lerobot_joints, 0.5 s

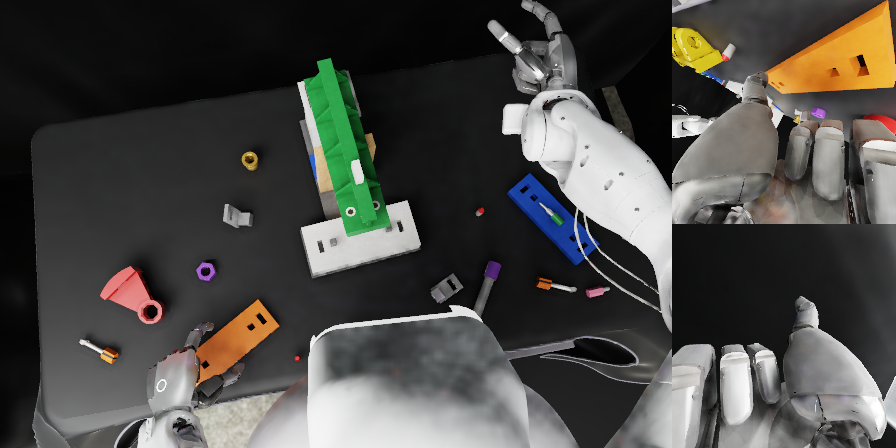R joints 78 -47 -3 66 1 -31 13, 676 -292 292, 77 63 -8, -54 71 44, 94, tips -58 -45 197, -57 -157 196, -22 -78 94, -2 -80 88, 17 -86 79. L joints -39 -60 74 113 -116 -37 -20, 225 260 44, 28 -41 -87, 84 54 2, 79, tips -62 52 192, -64 147 193, -27 82 91, -7 83 86, 12 89 76. Camera 188 52 1101, 23 -3 -97, -13 -99 0
{"right_j1.pos": 77.6, "right_j2.pos": -46.7, "right_j3.pos": -2.9, "right_j4.pos": 65.8, "right_j5.pos": 1.4, "right_j6.pos": -31.0, "right_j7.pos": 12.8, "right_grip.pos": 100, "right_thumb_x.pos": -57.9, "right_thumb_y.pos": -44.6, "right_thumb_z.pos": 196.7, "right_index_x.pos": -56.9, "right_index_y.pos": -157.1, "right_index_z.pos": 196.0, "right_middle_x.pos": -22.5, "right_middle_y.pos": -78.4, "right_middle_z.pos": 94.1, "right_ring_x.pos": -2.3, "right_ring_y.pos": -79.9, "right_ring_z.pos": 88.3, "right_little_x.pos": 16.7, "right_little_y.pos": -85.6, "right_little_z.pos": 78.7, "left_j1.pos": -39.4, "left_j2.pos": -59.5, "left_j3.pos": 73.7, "left_j4.pos": 112.5, "left_j5.pos": -115.8, "left_j6.pos": -36.7, "left_j7.pos": -19.7, "left_grip.pos": 83, "left_thumb_x.pos": -61.7, "left_thumb_y.pos": 52.5, "left_thumb_z.pos": 191.8, "left_index_x.pos": -63.5, "left_index_y.pos": 147.1, "left_index_z.pos": 192.5, "left_middle_x.pos": -27.3, "left_middle_y.pos": 81.8, "left_middle_z.pos": 90.8, "left_ring_x.pos": -7.3, "left_ring_y.pos": 83.2, "left_ring_z.pos": 86.1, "left_little_x.pos": 12.1, "left_little_y.pos": 88.6, "left_little_z.pos": 76.0}

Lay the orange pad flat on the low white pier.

{"right_j1.pos": 77.6, "right_j2.pos": -46.7, "right_j3.pos": -2.9, "right_j4.pos": 65.8, "right_j5.pos": 1.4, "right_j6.pos": -31.0, "right_j7.pos": 12.8, "right_grip.pos": 100, "right_thumb_x.pos": -57.9, "right_thumb_y.pos": -44.6, "right_thumb_z.pos": 196.7, "right_index_x.pos": -56.9, "right_index_y.pos": -157.1, "right_index_z.pos": 196.0, "right_middle_x.pos": -22.5, "right_middle_y.pos": -78.4, "right_middle_z.pos": 94.2, "right_ring_x.pos": -2.3, "right_ring_y.pos": -79.9, "right_ring_z.pos": 88.4, "right_little_x.pos": 16.7, "right_little_y.pos": -85.6, "right_little_z.pos": 78.7, "left_j1.pos": -34.7, "left_j2.pos": -56.2, "left_j3.pos": 70.9, "left_j4.pos": 108.0, "left_j5.pos": -115.6, "left_j6.pos": -35.1, "left_j7.pos": -17.0, "left_grip.pos": 86, "left_thumb_x.pos": -61.4, "left_thumb_y.pos": 53.3, "left_thumb_z.pos": 191.9, "left_index_x.pos": -63.5, "left_index_y.pos": 147.1, "left_index_z.pos": 192.5, "left_middle_x.pos": -27.3, "left_middle_y.pos": 81.8, "left_middle_z.pos": 90.8, "left_ring_x.pos": -7.3, "left_ring_y.pos": 83.2, "left_ring_z.pos": 86.1, "left_little_x.pos": 12.1, "left_little_y.pos": 88.6, "left_little_z.pos": 76.0}
